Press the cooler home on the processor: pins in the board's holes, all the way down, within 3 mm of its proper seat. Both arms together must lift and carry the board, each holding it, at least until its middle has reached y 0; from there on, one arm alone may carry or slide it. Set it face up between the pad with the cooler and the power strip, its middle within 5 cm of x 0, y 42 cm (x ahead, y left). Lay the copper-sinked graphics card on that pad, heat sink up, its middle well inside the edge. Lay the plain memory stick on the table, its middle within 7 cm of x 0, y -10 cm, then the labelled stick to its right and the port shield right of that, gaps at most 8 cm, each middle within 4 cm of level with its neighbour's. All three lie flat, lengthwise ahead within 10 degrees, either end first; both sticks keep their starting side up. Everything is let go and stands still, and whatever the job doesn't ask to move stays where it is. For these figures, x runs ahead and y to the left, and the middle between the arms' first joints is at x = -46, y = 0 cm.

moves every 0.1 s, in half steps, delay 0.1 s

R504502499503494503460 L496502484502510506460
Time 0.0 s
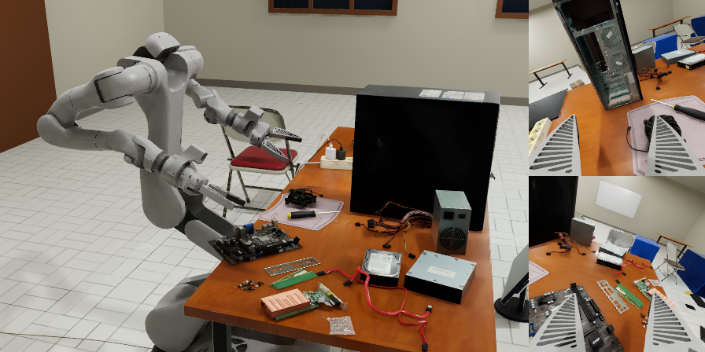C520 R483661633587538468480469407119e339621709 L529657755588536468456531416119e415594852

R508504497505490507460 L493504470504518511460
R517500494507484508460 L482512451509530518460e496494501
R521500494510478511460 L477514438511538524469e511508502
R525500493510478511460 L481510437513540523479
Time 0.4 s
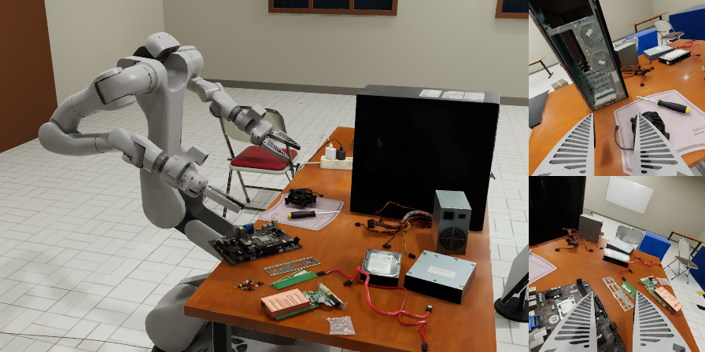C520 R484663633587545478490472404055e343630702 L526659748577546456440529426057e417592853

R530498493509478512476 L482506432513542519500
R530502493507478514492 L481510430515542518500
R530502493508480516500 L482512432515542518500
R528504494506480517500 L483510430516544515500
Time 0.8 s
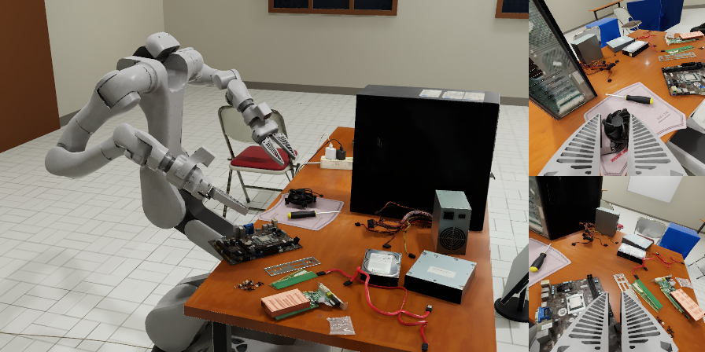C520 R489665632582557497510481402019e356647675 L521661732550563440415522453044e436590853

R527504492504480518500 L481512430517546513500
R526508490503482520500 L478512429519546512500
R526508490502484523500 L474514429519544512500
R526512495502484523500 L473516427518546508500
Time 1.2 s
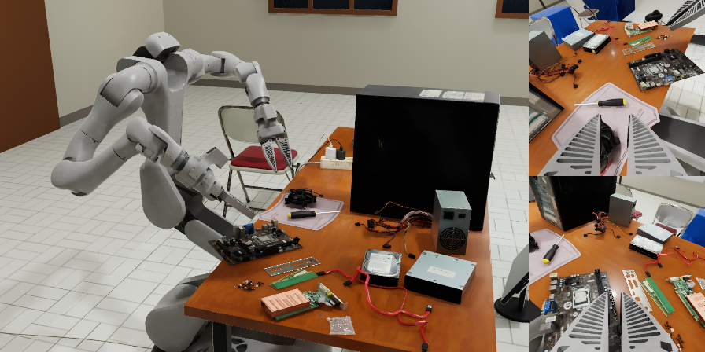C520 R492668632574567509524487404019e367650651 L516664720526573436403517480044e458583849

R525512493500484523500 L468518424518546508500
R523514494499486526500e546422368 L480500409520554503500e678622410
R523514492497490527500e540356336 L474490377523570500500e720624367
R522520484493492532500e556328337 L452488339527588499500e759600316
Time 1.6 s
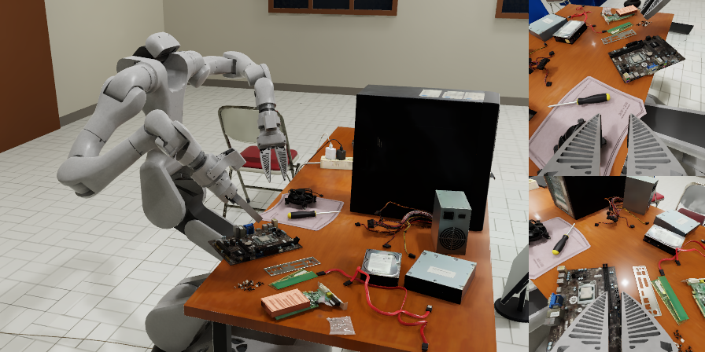C520 R497671633562576519536494407019e379642628 L511673718513579440401510492044e471584843

R523524481488492538500e588322349 L429486306533604497500e789560265
R522526479485492542500e613320365 L414486289541616489500e806512218
R527516463481494541500e632332390 L402492284547626483500e805462174
R532502442477500536500e635342415 L392502292556634471500e788412140
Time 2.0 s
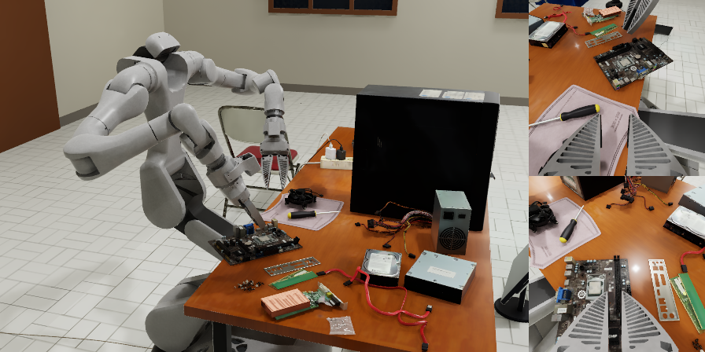C520 R498679639544587523545501411019e390623610 L508676706497579438400503508044e484599834

R536494440476502534500e639350437 L391514312562638460500e755366113
R536494440474504535500e649348452 L398528337565636451500e707328099
R536494440473506537500e660340467 L415544367567630444500e646302100
R533494439469506539500e668334481 L441550398561616439500e580300130
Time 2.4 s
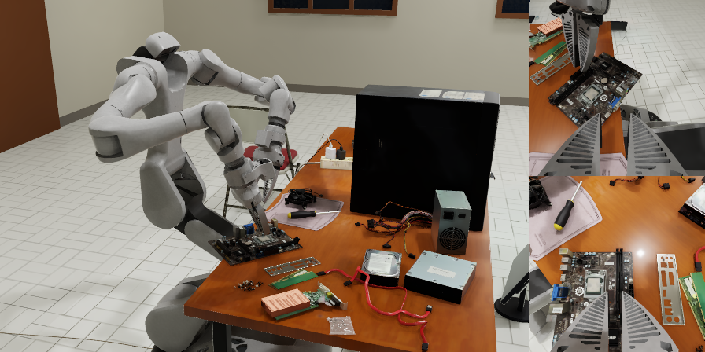C520 R501685640530593520548504413019e407610602 L491676680472583451413500549044e509600802

R532492435466504540500e673334495 L471546419550598444500e515318179
R529486428464504536500e657342504 L498524435533568456500e474362271
R528480419462504531500e638354511 L502498442515540476500e461418363
R530470419466504519500e600380510 L496494465503518490500
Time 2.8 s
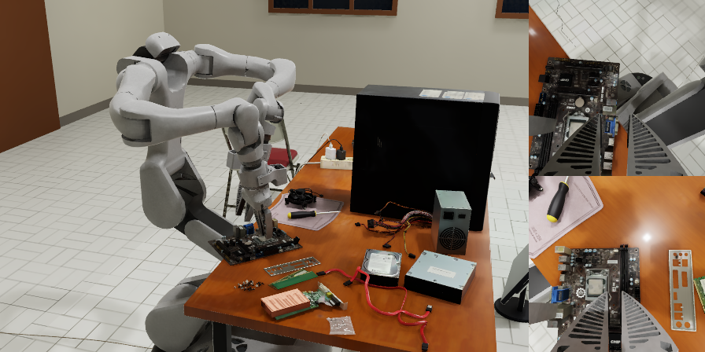C520 R502690642513598517548509413019e423599601 L483685667479597489449499586044e516577755

R534462430475502507500e558414508 L498496488
R543458467489500493500
R518486496
R504498501
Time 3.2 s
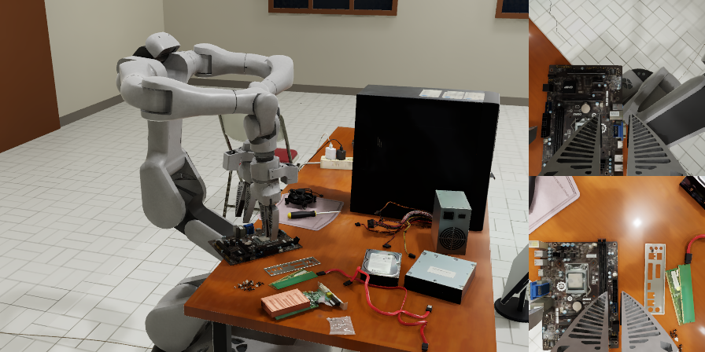C520 R505685633507600504547500412019e434586603 L483684664481598490454500589044e513573749

hold
hold
hold
R503518501 L498518501
R503534501 L498534501
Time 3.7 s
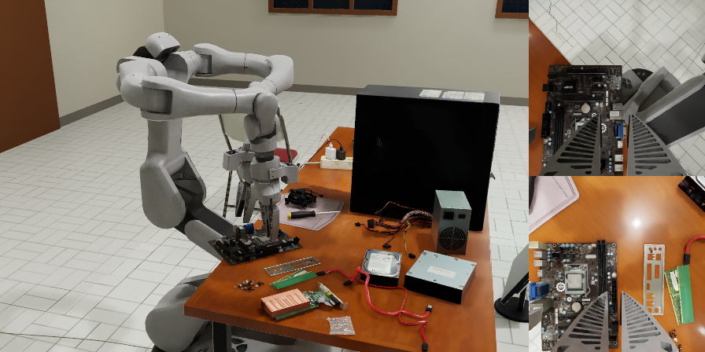C520 R506686633508600504547500412019e434587603 L483685664482598490454500589044e513574749

R500540500 L498536501
R499534503e503490501 L498530501e497500492
R498522501e502478499 L498520501e497492492
R515502501 L501510497
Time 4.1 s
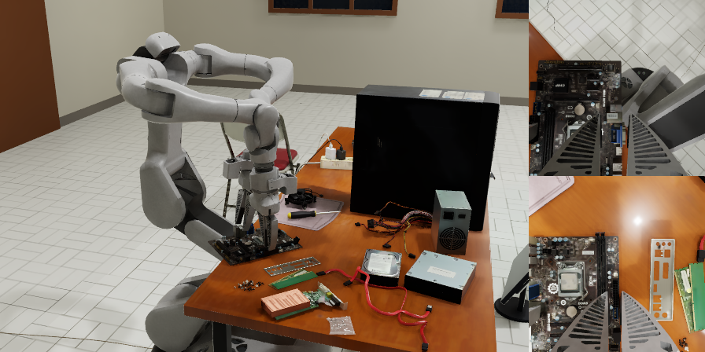C520 R505693633506600503547500412019e434587603 L483691665481598491454500589044e513576748

R510506503 L499512498
R501512502 L497514499
R497514499e503482501 L496514499
R499514496e504478501 L497512499
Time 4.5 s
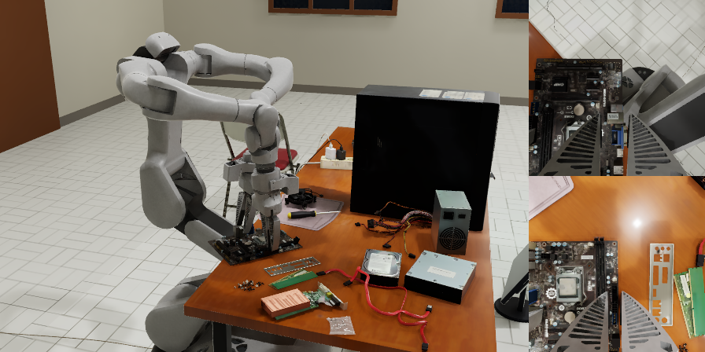C520 R505695633507600504547500412019e435586603 L483693665482598490454500589044e513576747

R513498502 L499512498e498494494
R508504504 L501512497e497494492
R501508502 L501504497
R498506501e503488501
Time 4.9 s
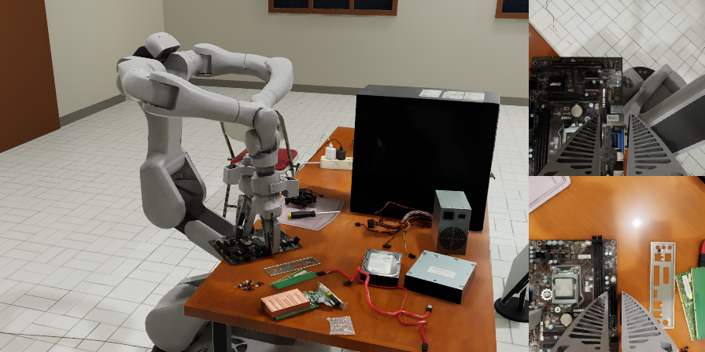C520 R507696633508600504547499412019e435583603 L483695665482598490454500589044e512576747

R496504501e503486501
R508494504
R504496501
R500500500
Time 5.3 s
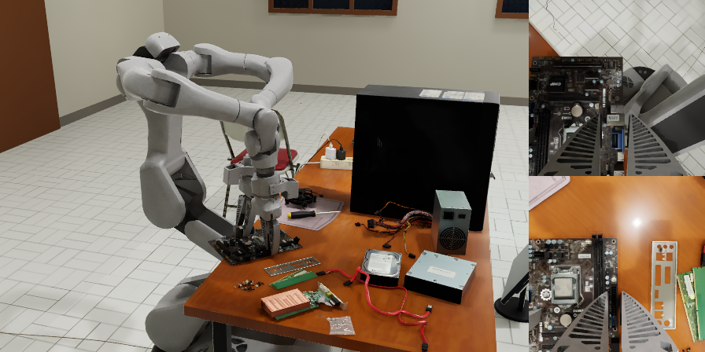C520 R506697633508600504547500412019e436582603 L483696665482598490454500589044e512576747

hold
R500500500500500500481 L498500501500500500460
R500500500500500500481 L498500501500500500460
R501500497500500500491 L498500501500500500470
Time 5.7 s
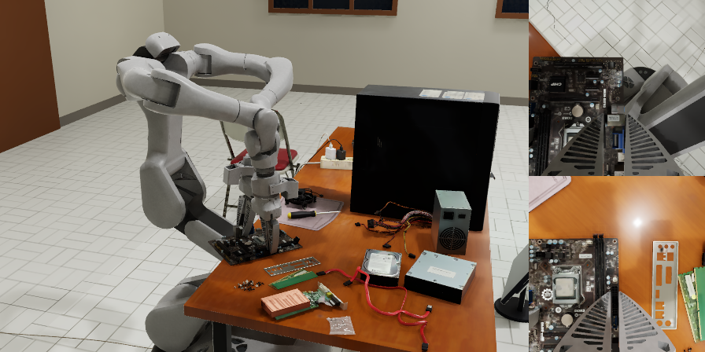C520 R506697633507600504547500412009e436582603 L483695664482598490454500589031e512575747

R501500497500500500491 L498500501500500500470
R500500500500500500491 L497500503501500502470
hold
hold
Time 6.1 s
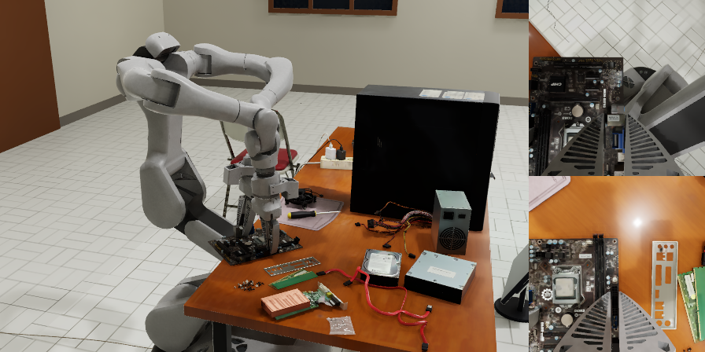C520 R506697633507600504547500412009e436582603 L483695664482598490454501589031e513575747

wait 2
R502464506 L501466508
R507430512 L504432516
R524420532 L521426533
R534430552 L532436552
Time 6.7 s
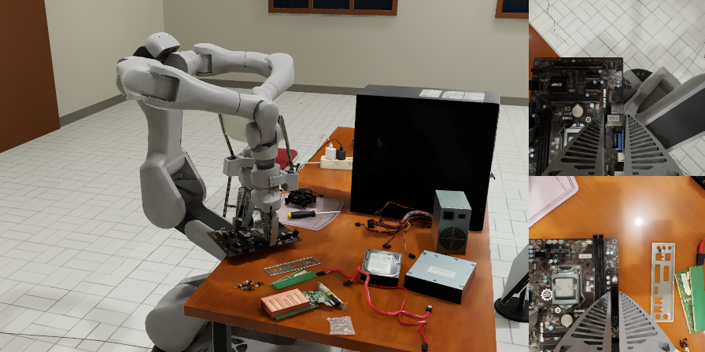C520 R506688636506600504546501411009e438577604 L483685668480598490454500589031e514570752

R535448562e546450526 L533454562
R536460564e548448532 L534466564
R534470547 L530478548e503464550
R531476550 L529482551499498498473e501464549
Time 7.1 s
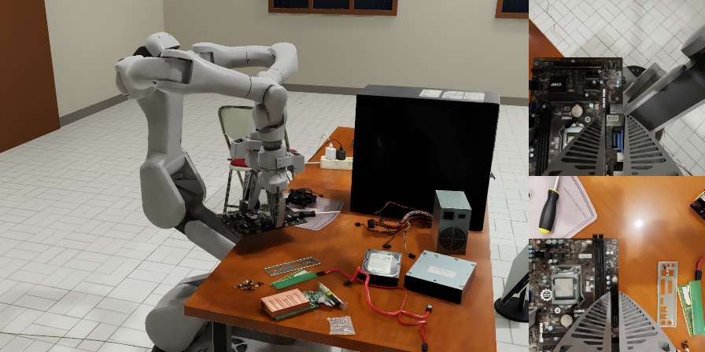C520 R511681647506600504546500411009e445570608 L488679678480598490454500589028e516564763

R531478561 L530482559499500498473
R529480549 L529484549499500498473
R531484550e536468536 L531486550
R535486560e542466544 L532490559
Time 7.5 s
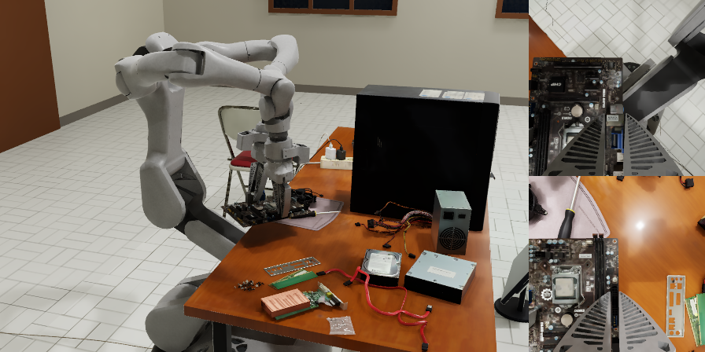C520 R515678657506600504546501411009e452567614 L492676689480598490454499589028e516559774

R531486550 L529490549
R529490551 L527494550e490478548
R529494556 L526498554e488478549
R526496554 L526496552
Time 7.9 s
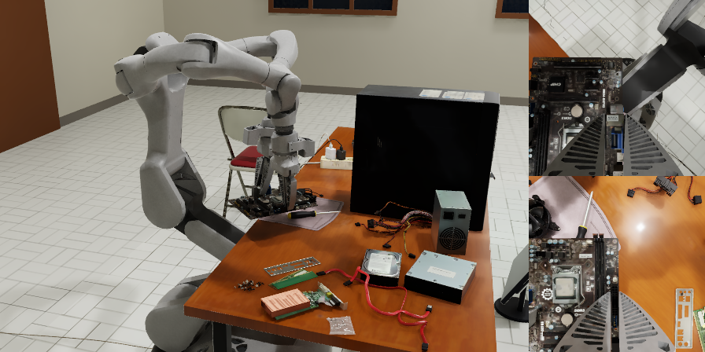C520 R520676668507600504546501411009e459562621 L497675699481598490454500589028e515556784

R518498532 L517496530
R516498526 L513498525
R516498526 L513500525
R516498526 L514500527e490484519
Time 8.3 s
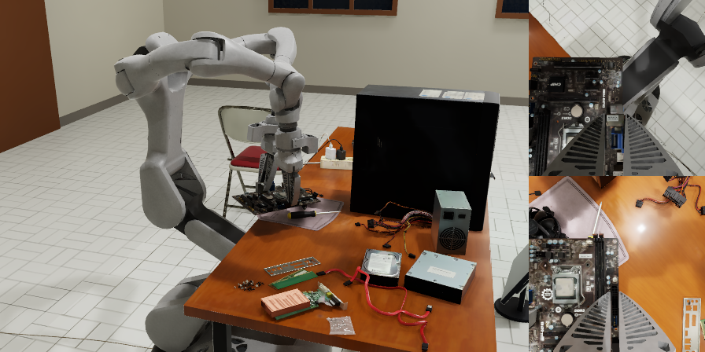C520 R523676675507600504547500412009e463562626 L500674706481598490454500589028e514554791

R513500523e512490521 L512500521e490480512
R511498519e509488520 L509496518
R511496513 L509496512
R508498510 L508498510
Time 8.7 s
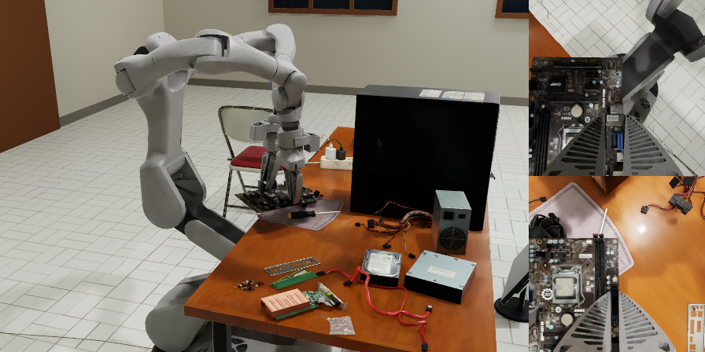C520 R525676679507600504547500412009e465561630 L502674711481598490454500589028e512552794

R507498508 L505500509
R508498510 L505500509e494484500
R508498510 L505500509e494480500
R505500509 L505496509
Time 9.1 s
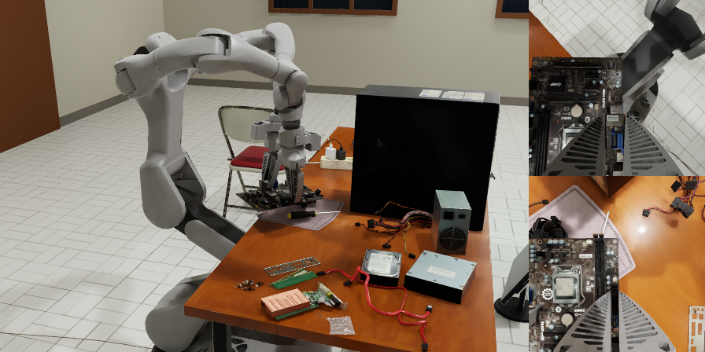C520 R526676681507600504547500412009e466560632 L503674712481598490454500589028e511551796

R506500504 L503498503
R505500502
hold
hold
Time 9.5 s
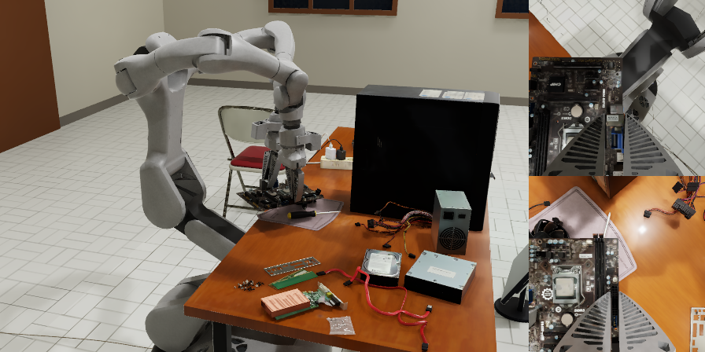C520 R526676682507600504547500412009e467560632 L503674713481598490454500589028e511550796

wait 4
R504498501499500498514
R504498501499500498513
R504500501500500500512
R499500504 L505498496
R494500502 L503498497
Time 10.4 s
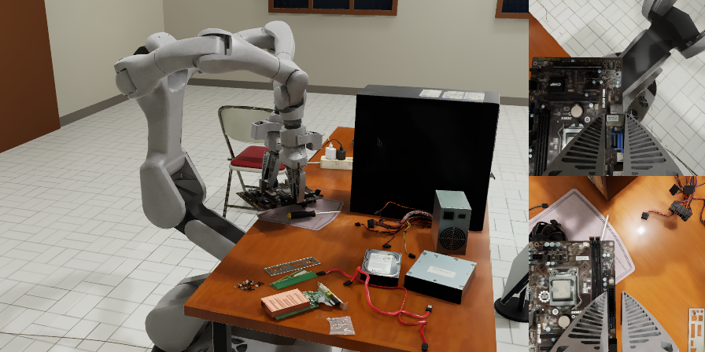C520 R527676682508600504546500411021e467560633 L503674714481598491454499589028e511550796

R494502500 L503498497
L504500499
R498484501
R498468501
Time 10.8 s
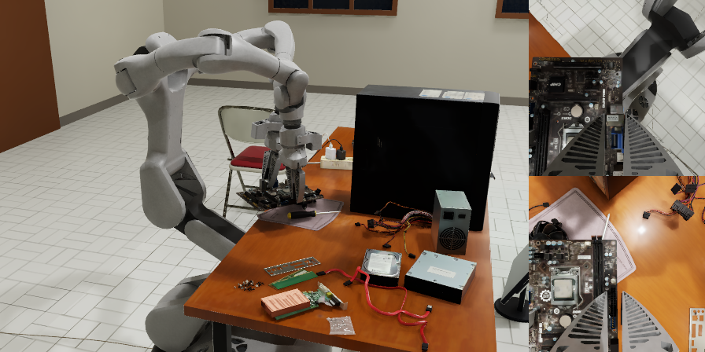C520 R527676682507600504547500412021e467560633 L503674713481598490454500589028e511550796

R502450493 L519500523500506500490
R501442485 L536498546500512500490
R498462443501502496500 L560494578499516498490
R495486406502502495500 L574494599499522498490e473502565
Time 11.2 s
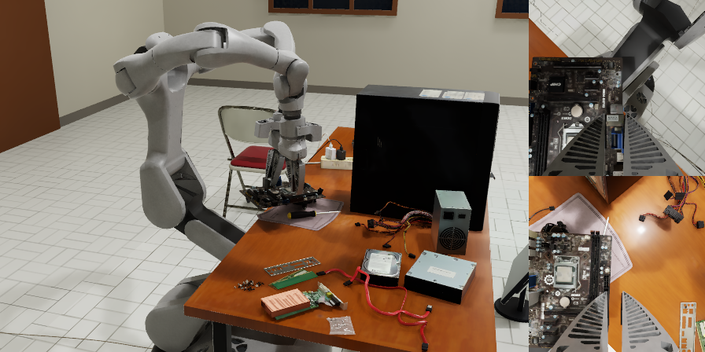C520 R526667679508600503547499412021e464557631 L507674720480598492460500592028e509551801

R490506386503502497500 L579492605500524500490e474504556
R487514390503504497500e441516432 L584488601497524499490
R486520390505504496500e439516439 L581492605497524499490
R491516388504502494500 L578496608500524500490
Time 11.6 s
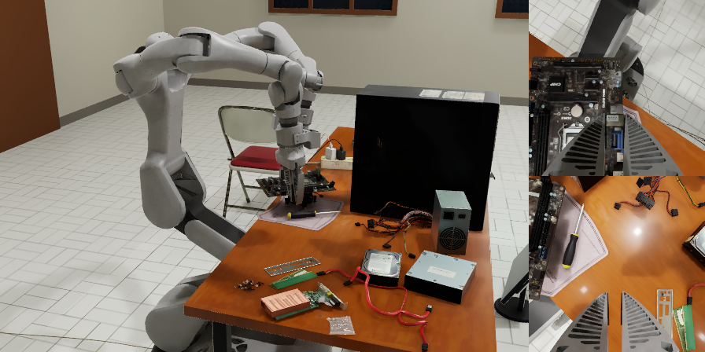C520 R525669657511599504547499412021e454559618 L523673741480598495478500597028e505552811

R492514390505504496500 L576496609500524500490e498504507
R489518389505504496500 L575498611501526502490e504502494
R487522388503504497500 L581492607500526500490
R488522392505504496500 L578500610502526499490
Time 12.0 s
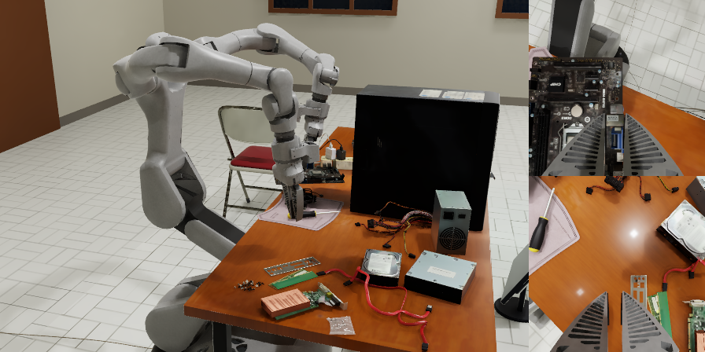C520 R523672633514599506547499412021e442563608 L539672763479598499496501600028e505554813

R493518392504502494500 L573510614502526499490
R494514389504502494500 L570516611501526502490
R496514391504504494500 L562526607507520491490e521502458
R499506434 L526534554507512495490e514470446
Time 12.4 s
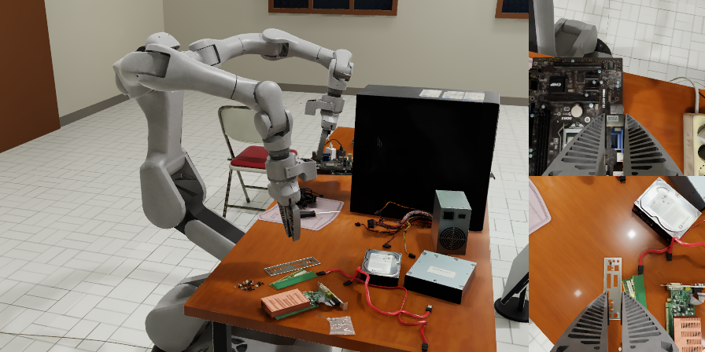C520 R521676611516598508546499411021e433567603 L554674785481598503514499599028e509558807

R501500480 L515508505499506496490
L517488488
L506496500e502490489
L503498503e502494489
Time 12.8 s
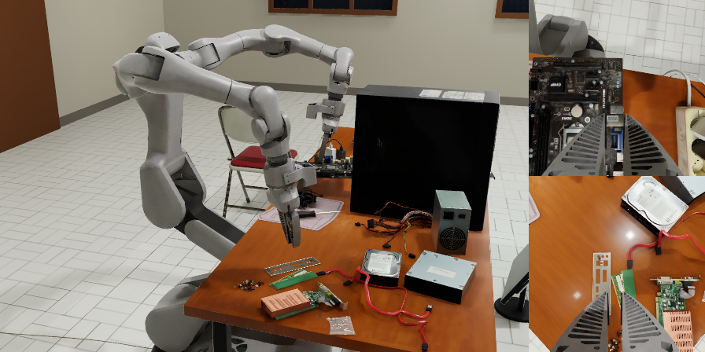C520 R520677606518598508545500410021e431568602 L556677789483598505518498598028e511555802

L506494498
L504498501
hold
hold
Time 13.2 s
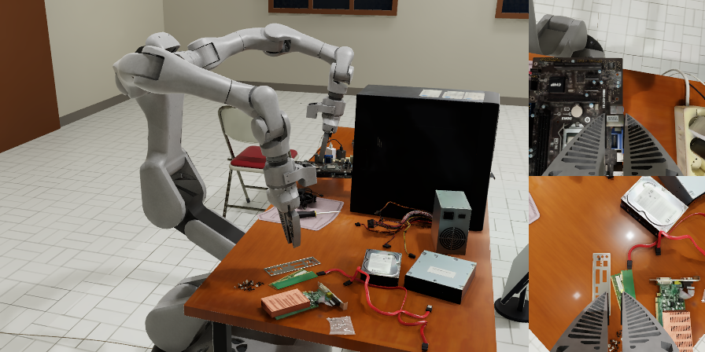C520 R521677606518598508545499411021e430568602 L557676789483598505518498598028e511555800

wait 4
R497506469 L517512528501506502490
R496510437501500497500 L534526553499512504490
R494514415 L563524579499520504490e539540362
R491518410501500497500 L577526595498526507490e542592359
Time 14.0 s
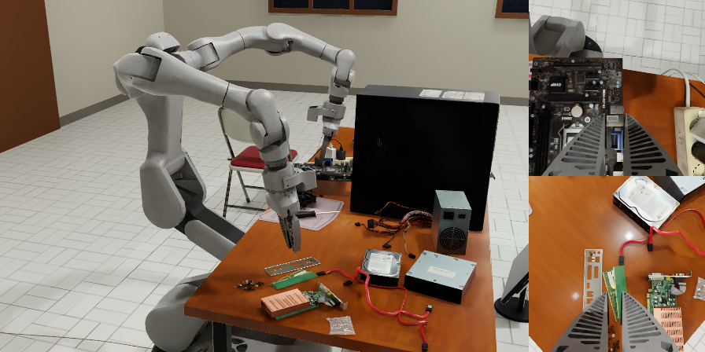C520 R520678597519598509545499411021e429569601 L558681792482598505519499598028e513555794

R492522401503500497500 L562548588500522506490e538612382
R491524393e499548496 L548564568500520506490e532624401
R488524396501502497500e506554500 L534556545501520508490e525612423
R484530408 L518550525500516506490e517594447
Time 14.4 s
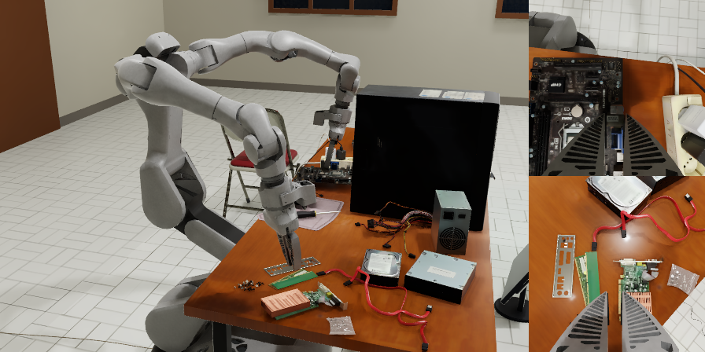C520 R519680576521597510545499411021e429575601 L565688802482598505524499597028e517564783

R489524429501502497500 L501540508500508506490e508564469
R497516450 L499526503
R498510477 L496512499
R500506494 L496504508
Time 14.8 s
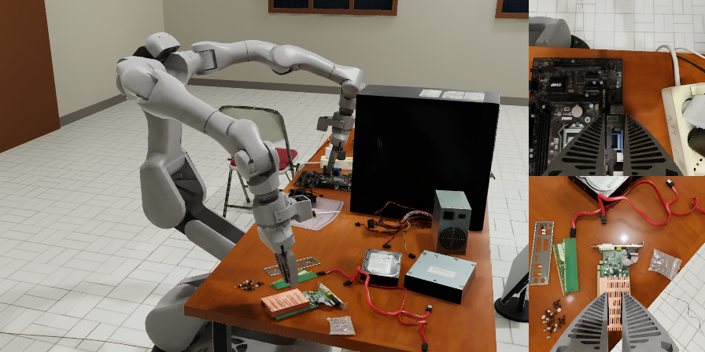C520 R517683563523597510544499410021e431582601 L567694803480598506529500596028e519575776

R503502503
R503502503
R503502503
R503502503
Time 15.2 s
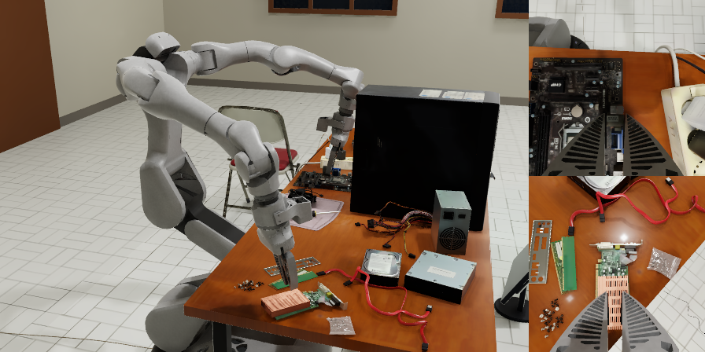C520 R517684563523597510544499410021e432583602 L567694804479598506529500596028e519575776

hold
hold
hold
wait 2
R500500500500500500540 L500500500500500500540
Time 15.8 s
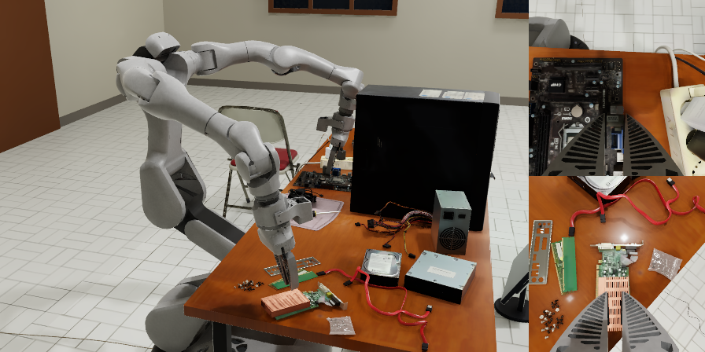C520 R517684563523597511544499410021e432583602 L567694804479598506529500596028e519575776

R499500498500500500540 L500500500500500500540
R500500500500500500540 L500500500500500500540
R500500500500500500527 L500500500500500500540
R500500500502500499516 L500500500500500500540
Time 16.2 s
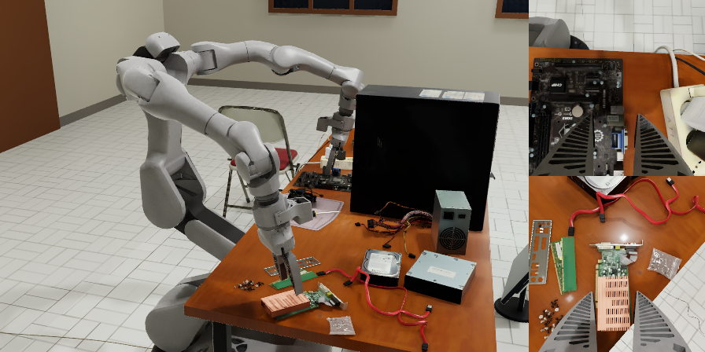C520 R517684563523597510544499410073e432583602 L567694804479598506529500596076e519575776

R500500500500500500505 L500500500500500500532
L500500500500500500515
L500500500500500500505
R499498496
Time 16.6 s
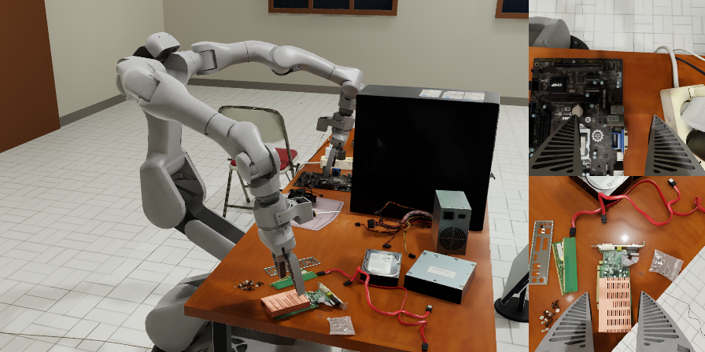C520 R518684564523597511545500411082e432583602 L567694804479598506529500596115e519575776

R499498496
hold
L499470498
L499440496
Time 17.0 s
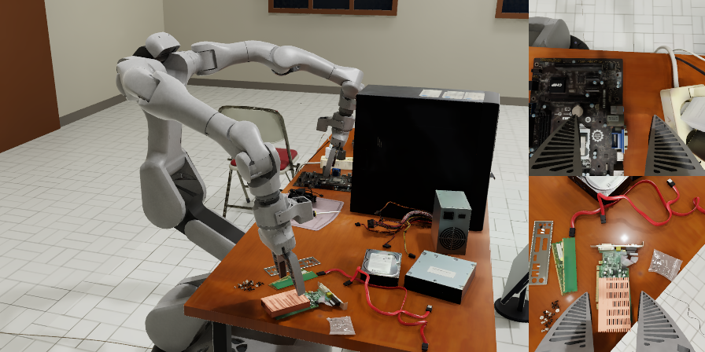C520 R518684563523597511544499410082e432583602 L566694804479598506529500596115e518573777

L487422460499504498500
L472420423499508496500
L456446391496512495500
L453476383496512495500
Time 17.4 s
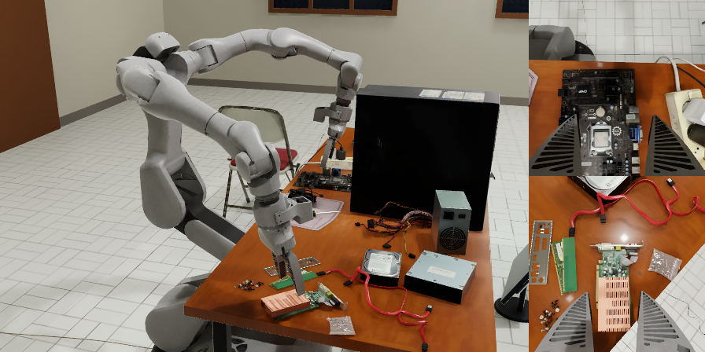C520 R518684563523597511544499410082e432583602 L561681794480598507533499595115e516557781

L448494370496514495500e477438483
L450496369498514494500e481444464
L456496369498514494500
L454500374498514494500
